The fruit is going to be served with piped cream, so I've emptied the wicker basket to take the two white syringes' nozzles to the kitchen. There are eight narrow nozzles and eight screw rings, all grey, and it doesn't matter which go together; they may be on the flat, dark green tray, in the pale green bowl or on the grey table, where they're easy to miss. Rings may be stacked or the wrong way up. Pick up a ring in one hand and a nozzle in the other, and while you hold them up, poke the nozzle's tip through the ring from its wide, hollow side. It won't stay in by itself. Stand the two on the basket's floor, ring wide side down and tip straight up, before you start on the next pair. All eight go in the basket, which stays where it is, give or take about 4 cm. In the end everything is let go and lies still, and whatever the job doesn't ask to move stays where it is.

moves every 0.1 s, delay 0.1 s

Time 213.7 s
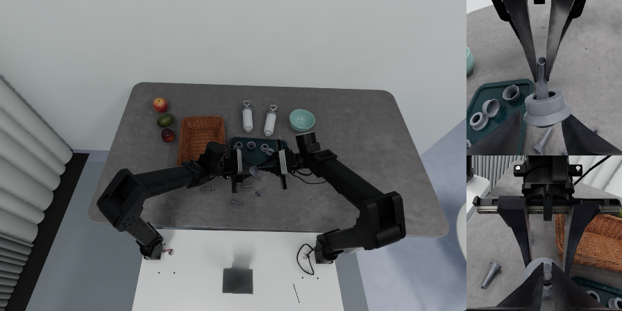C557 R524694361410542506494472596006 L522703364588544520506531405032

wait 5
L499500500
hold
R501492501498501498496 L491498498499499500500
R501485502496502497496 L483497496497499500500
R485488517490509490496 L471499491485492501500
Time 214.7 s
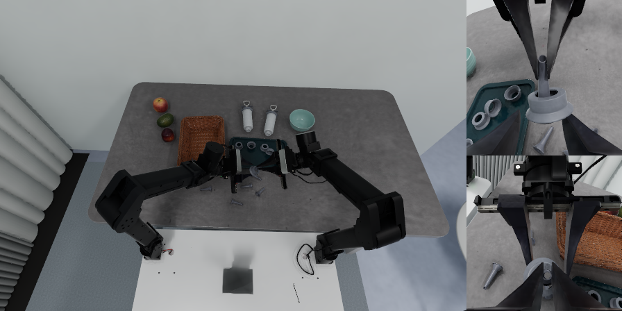C557 R524692361410543506494474596006 L520701364588543521507532405033

R469496529484514484496 L462504487474486503500
R456504542481521480496 L462510484462477503500
R453509551482527478496 L466515479454473503500
R452512560488532478496 L472517472450471501500
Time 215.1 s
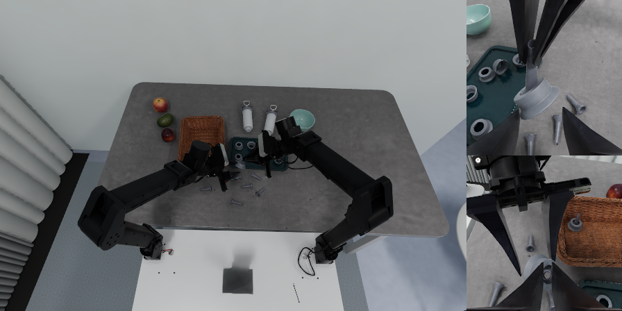C557 R509690368419559502502498600006 L505701364579553531534505406034

R452510568494535479496 L477515466449472498500
R453520578502539481495 L482512460450472495500
R452534558496536486496 L472512478455463501500
R454551543495532489496 L467513485459458505500
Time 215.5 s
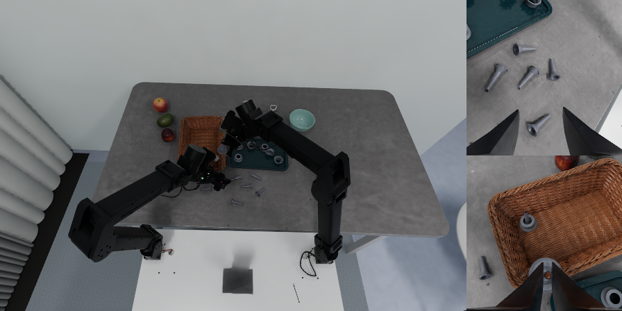C557 R489696390441577523540503591006 L496706355568570523566457438035

R462556540498530492496 L466513485461457506500
R478553530501521496496 L471511486469463506500
R489550519502513499496 L475510489475468506500
R496536513503507500496 L484506493485480505500
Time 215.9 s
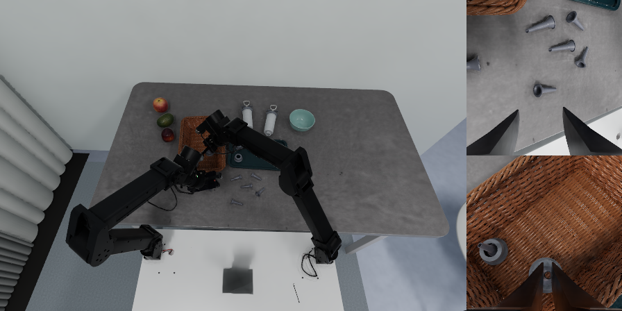C557 R476717401457584534565502576006 L485710349552584517585447498035

R498528510503504501496 L490503497492489503500
R499516507502502500496 L495501499497495502500
R499509506 L496501500
R500504506 L497501500
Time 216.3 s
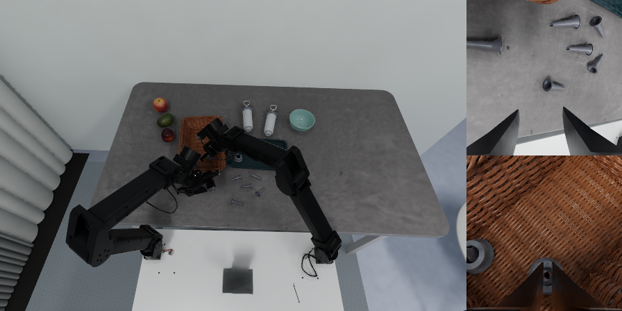C557 R476726402459584536567502574006 L482711348548587515585450515035

R500502506 L498501500
R500503505 L498501500
R500503505 L497501500
R500503505 L498500500
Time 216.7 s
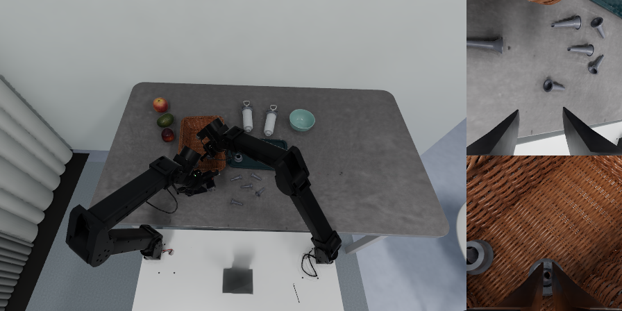C557 R476726402458583536567502574006 L482711348547587516586451516035

R500501504
R500500504
R500499503
hold
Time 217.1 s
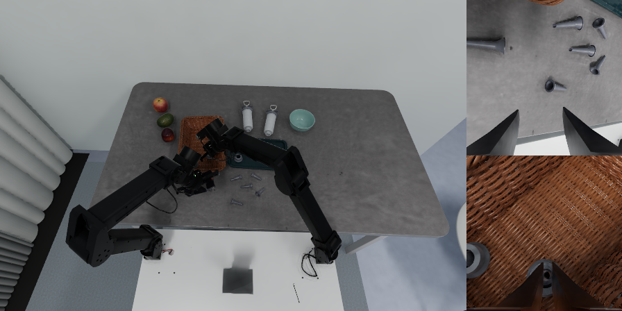C557 R476727403459583537568501573006 L482711348546587516586451516035

hold
hold
hold
R500501500500500500540 L500497500
R500500499500500500540 L500494500
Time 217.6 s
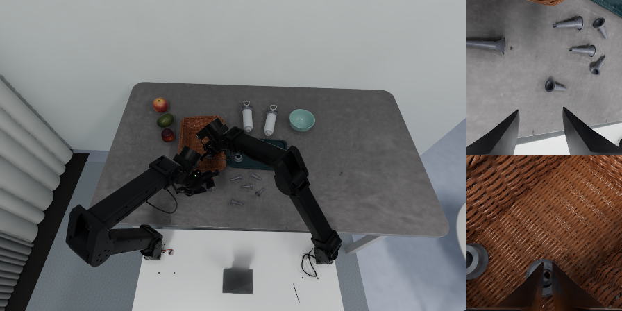C557 R476727404459583538568501573010 L482711348546587516586452516035

R500500500500500500534 L500488501497495501500
R500499499500500500514 L499485503493490502500
R502488499 L498496507484475505500
R505477499 L497510508477463508500
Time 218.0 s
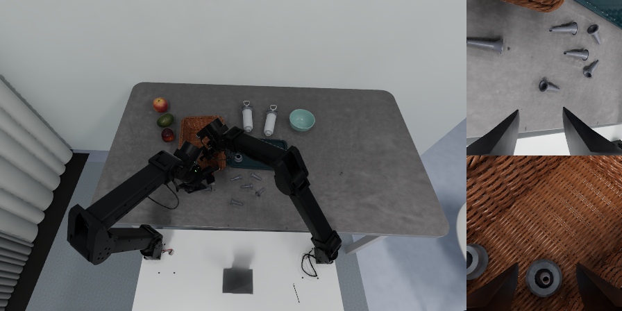C557 R476727403459583538568501573048 L482706350544589515585454526035

R521467501499499495500 L495522510475454510500
R537462504498498492500 L495525511477450512500
R557478505496496487500 L495527512480448513500
R571496507493496483500 L495528512483448515500
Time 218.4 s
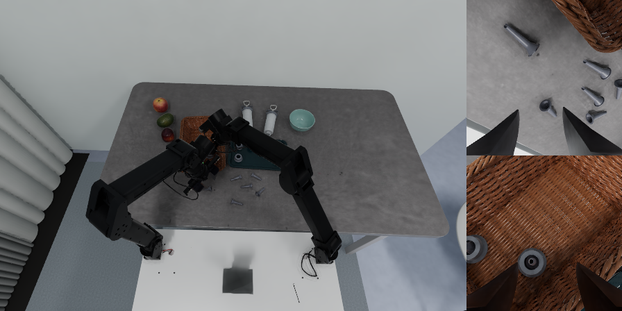C557 R484716404464586536567497574048 L481713354524597507561480577035

R575509506490494483500 L494526511487450515500
R573512504489493484500 L494524510490453516500
R571511505489492487500 L494517505494467512500
R569511504488491489500 L495511501496479508500
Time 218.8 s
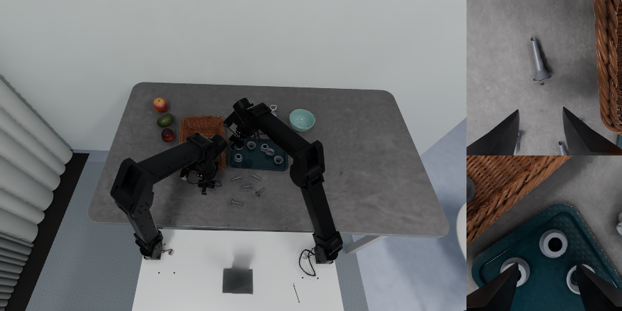C557 R513718409481595525564492577048 L481722359504600501511499599034

R565514503486491492500 L496504498497490504500
R560513501486492493500 L496503497498495503500
R539509498489494496500 L496502496498498502500
R521504495493495498500 L496502496498499502500
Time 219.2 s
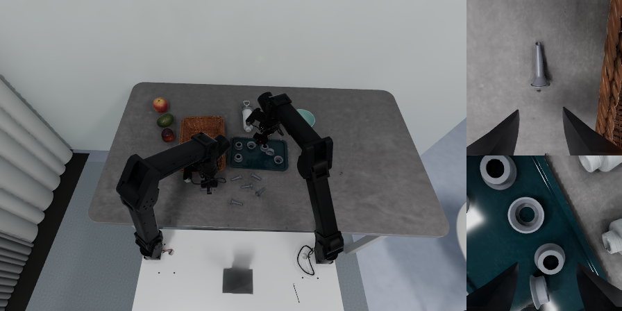C557 R538722413490599510558497581048 L481724360500600499499501600034

R503501493496496500500 L496502496
R499500494497497501500 L496502496
R498500495498499501500 L497502497
R498500495 L498501498
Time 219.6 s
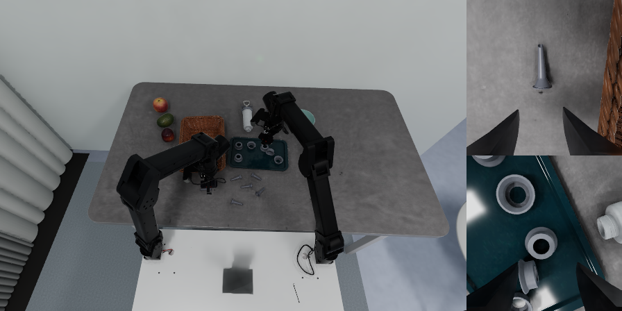C557 R541723412492599507555499583048 L481724360500600498498502600034

R498500495 L499501498
R498500495
R499500496
R499499497
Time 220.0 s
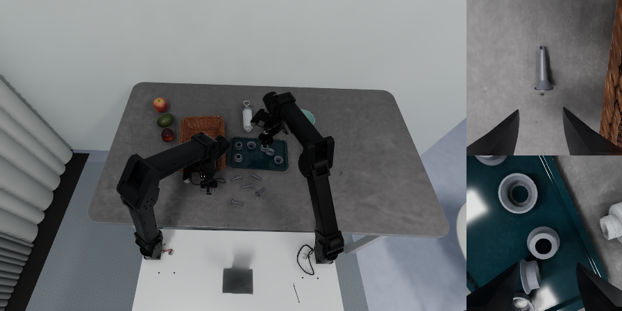C557 R541723412491599506555500583048 L480724359499600498498502600034

R499499498
hold
hold
hold
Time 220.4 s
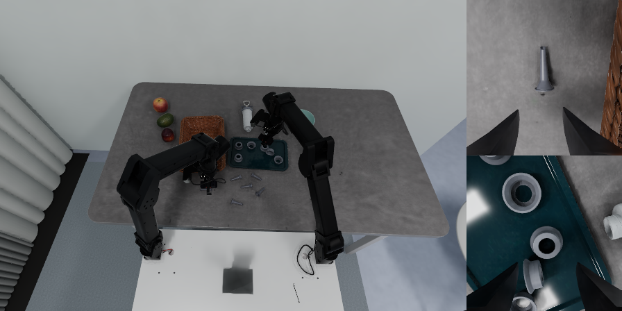C557 R541723411491599505555501583048 L480724359499600498498502600034

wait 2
R499509501500507501500 L500511501504498501500
R498518501500514501500 L500522502508497501500
R496528504501520501500 L502531506512495500500
R495532506502521500500 L504534509513495499500
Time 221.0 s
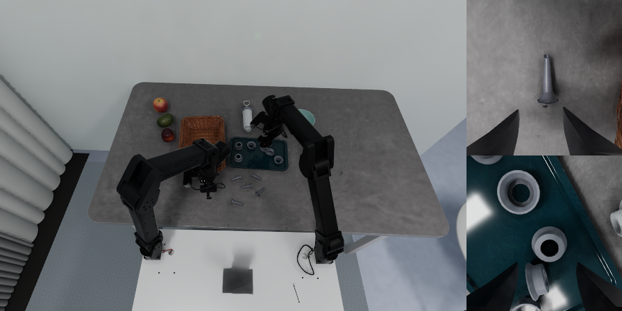C557 R540728410491599505563502578048 L479730358496600502496498600034

R497522507502514500500 L504523509509496498500
R500511507502507499500 L505510508505498498500
R502505505502503499500 L504502506503499498500
R502505503 L502501503
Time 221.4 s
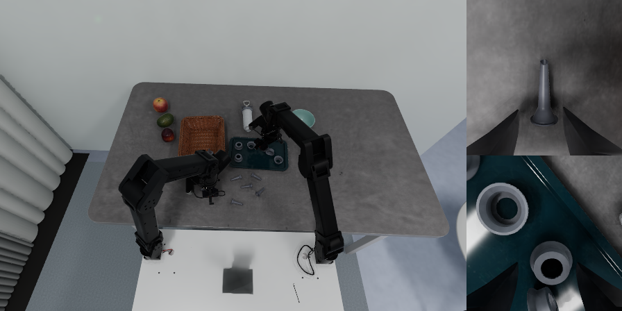C557 R539734411491599507573502568048 L480738360497599511492489599034

R502504502 L501500502
R502502503 L501499502
R502502502 L501499502
R502501503
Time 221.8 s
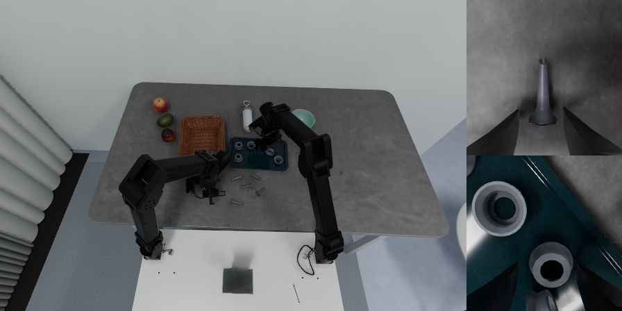C557 R539735411491599507574501567048 L480738360497599511492489599034

R501501502
hold
hold
hold
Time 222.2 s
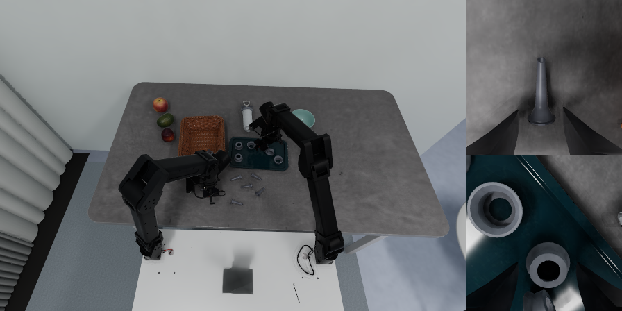C557 R539735412492599508574500567048 L480738360498599512492488599034

R500500500500500500460 L500500500500500500465
R500500500500500500460 L500499500500500500465
R500500500500500500466 L500499500500500500479
R500500500500500500470 L500499500500500500480
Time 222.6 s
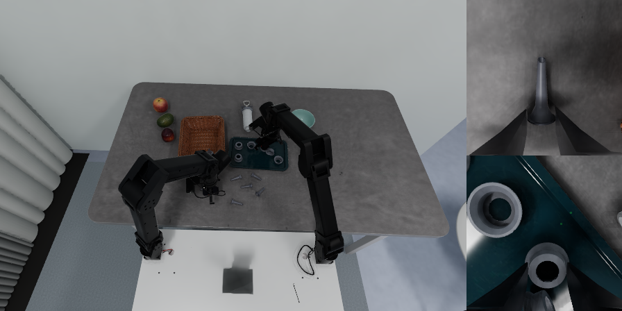C557 R539735412492599508574500567032 L480738360498599512491488599021

R500500500499500500470 L500499500500501500480
R500500500500500500470
R500498500 L500491499
R499496500 L500482499
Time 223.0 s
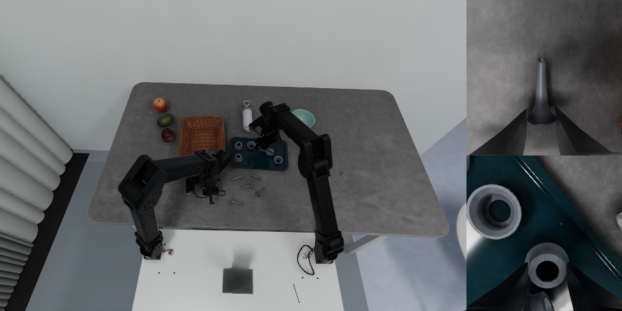C557 R539735412492599508574500567032 L480738360498599512491488599021

R492482494499494503490 L503462500500505498490
R486470487499488505490 L504447499500510496490
R476459468500476511490 L508449499502522492490
R470454454501468516490 L510460498504533489490
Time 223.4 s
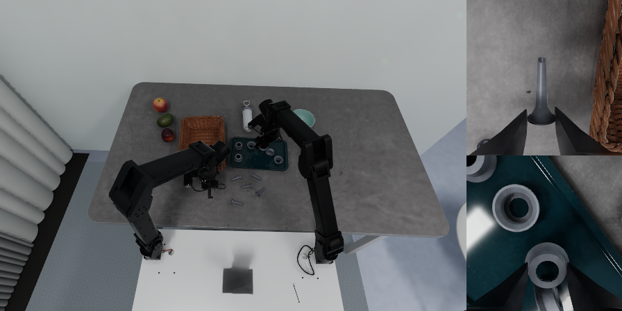C557 R537729409488599507568503573032 L482722361503599514499486599021

R467456447502463518490 L514480499508540488490
R467459445503462519490 L517491502513543486490
R467459444505462520490 L518498505517545486490
R467457443506462522490 L520496507521545486490
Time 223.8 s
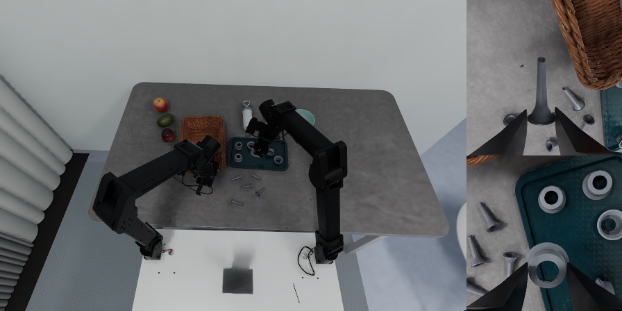C557 R525713390466594499529511595032 L485716360525595517539474588021

R469460448507465521490 L521494508526544487490
R472464451507469519490 L521494507529544488490
R482475466504479514490 L520493508534543489490
R490484480502487509490 L520492508536542489490
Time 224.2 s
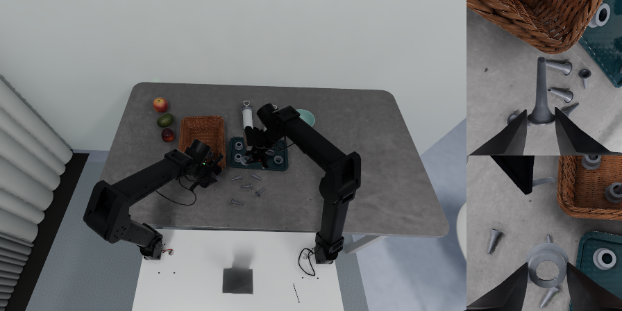C557 R514699372447584489487504599032 L490716362550584522570446547021

R496494491500494504490 L521490509540540490490
R499496495500498502490 L521490509543539491490
R499496496 L521488508546537492490
R499496497 L520488508548536492490
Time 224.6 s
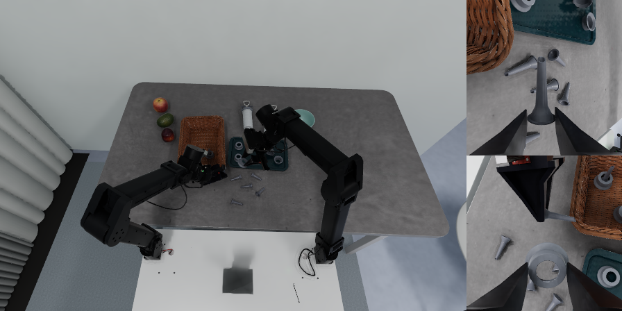C557 R512697369445582487480502598032 L495716363570566527571431485021

R499496498 L519488507551534493490
R499496498 L519487507553533494490
R499497498 L519485506555530495490
R499498498 L518486505555528495490
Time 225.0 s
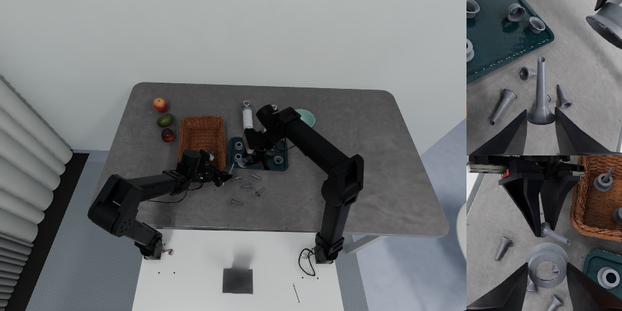C557 R512697369444582487480502598032 L501716366585545527548453426021

L514487503545522495490
L510487502535516496490
L506489500521509497490
L504492498511505497490
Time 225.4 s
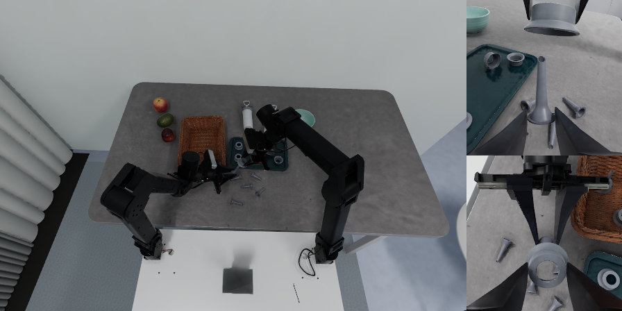C557 R512696369443581487480502598032 L505714367593529524527493404021

L503494498505504498490
L502495498503503498490
L502495498503503498490
L502495498503502498490
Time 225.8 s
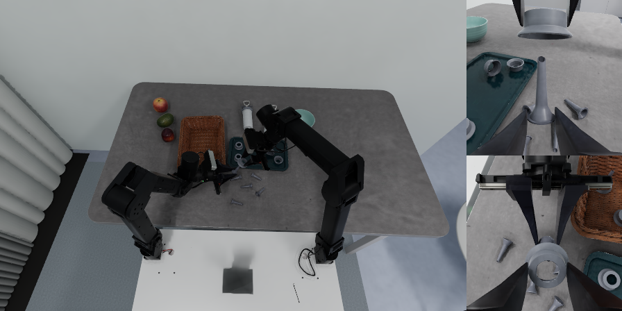C557 R512696369443581487480502598032 L505713367593528523525497403021

L502496499502502499490
L501498499
hold
hold
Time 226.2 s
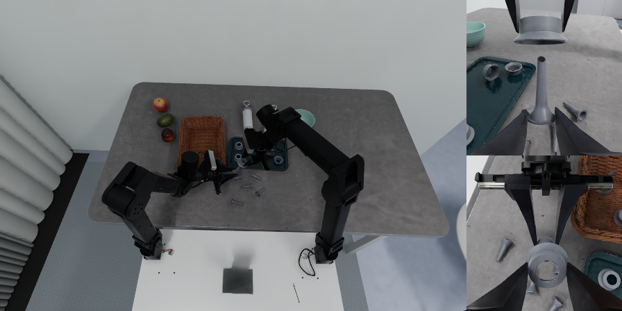C557 R512696369443581487480502598032 L506712367594526522523499403021

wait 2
L501498501
L503496502
L505492502
L506490502
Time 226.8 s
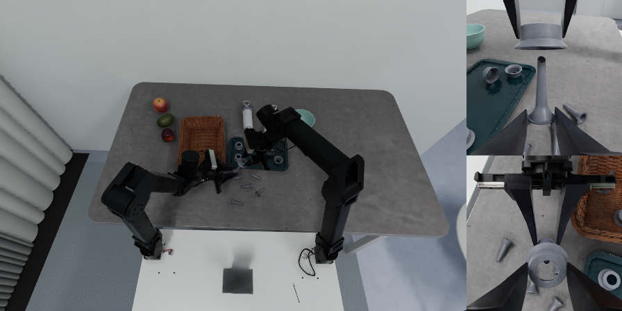C557 R512696369443581487480502598032 L506711367594526521522499403021

L507486503
L508483503
L509483503
L508484503
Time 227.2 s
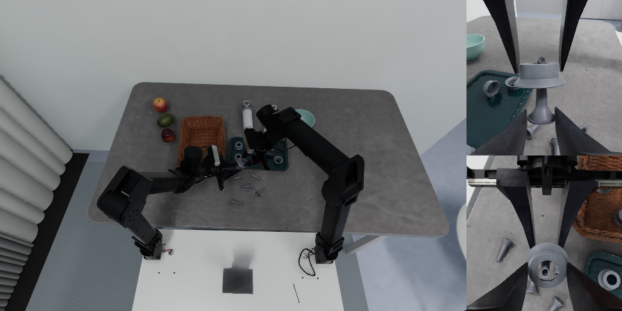C557 R512696369443581487480502598032 L510704368595525521521501402021

L505491502
L502497501
hold
hold
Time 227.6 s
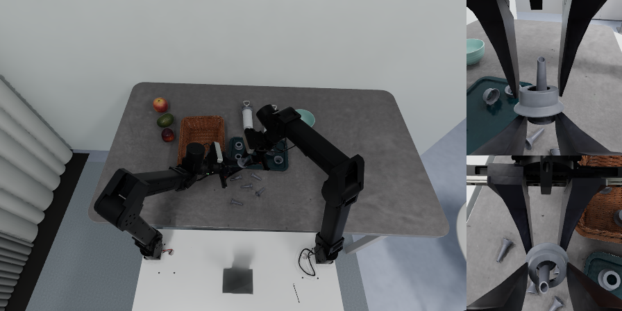C557 R512696369443581487480502598032 L511701368594526521522500402021

hold
hold
hold
hold
hold
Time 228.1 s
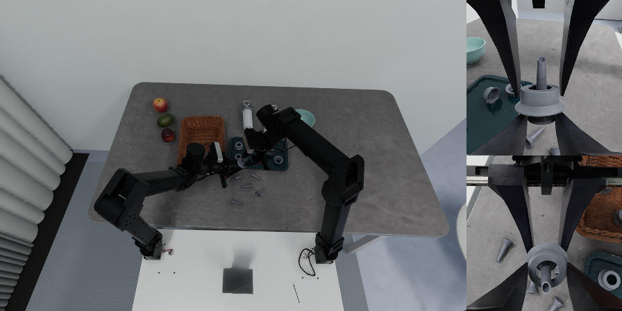C557 R512696369443581487480502598032 L511701368594526522522499403021

R500500500500500500514
R500500500500500500510
R502496500499500507508
R503492500499501513500
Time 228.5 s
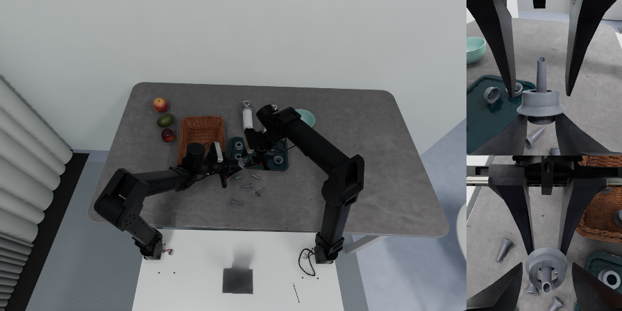C557 R512696368443581486479502598041 L511701368594526522523499403021

R503489501499501517500
R502488502501501518500
R500493502501500512500
R499496502501500506500
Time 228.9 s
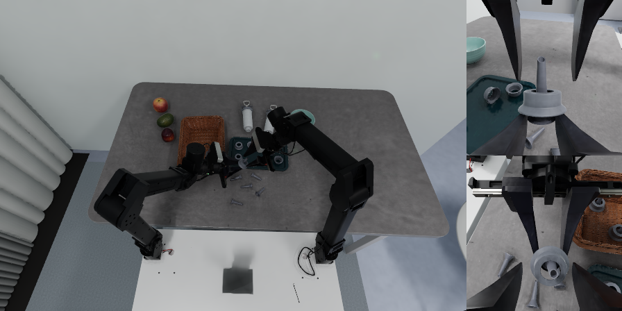C557 R514693368428568486481500598041 L511701368594526522523499403021

R499499502
hold
R500499502
R500499502
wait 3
R500500501500500500460
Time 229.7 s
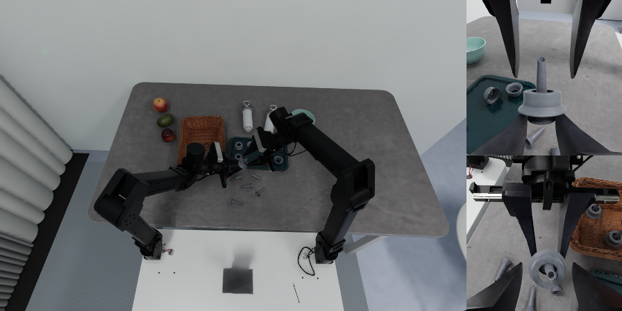C557 R514693368426566487481499598041 L511701368594526522523499403021

R500499500500500500460
R500500500500500500474
R500501500500500500494
hold
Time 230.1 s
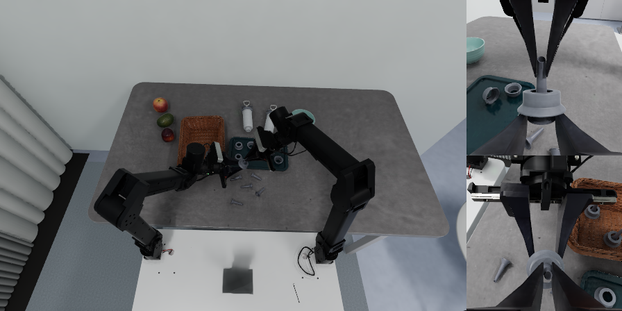C557 R514692369426566487481498598006 L511701368594526521522499402021

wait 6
L500499501500500500514
L500499501500500500514
L500499500500500500511
L500501499
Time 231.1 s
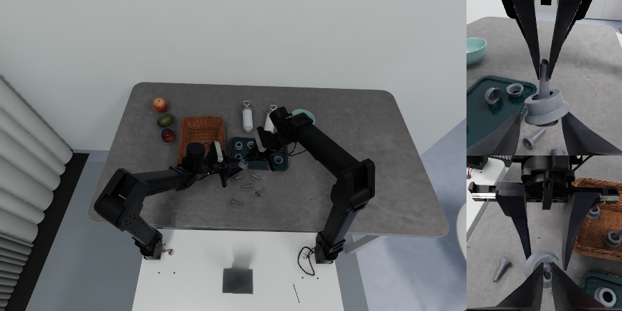C557 R514693369426566487481498598006 L511701368594526522523499403032

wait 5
R500499499 L499501499
hold
R500493503498502496496 L490499496499500499500
R499488506496504493496 L482497494499499498500
